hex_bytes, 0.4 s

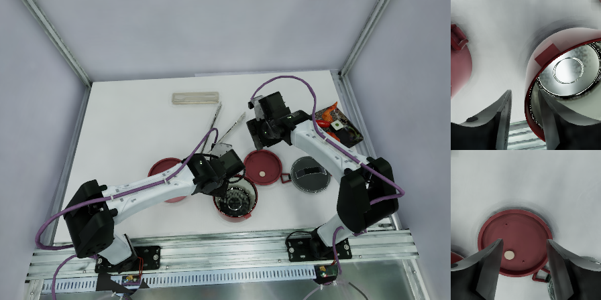R 124 764 442, -23 86 45, 90 0 44, 54. L -41 786 275, 7 92 38, 98 2 -22, 34. Camera 876, -1 88 47, 100 1 0

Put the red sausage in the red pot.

7C885A7CA88578B6E765980A7BB76682A7D88239F6
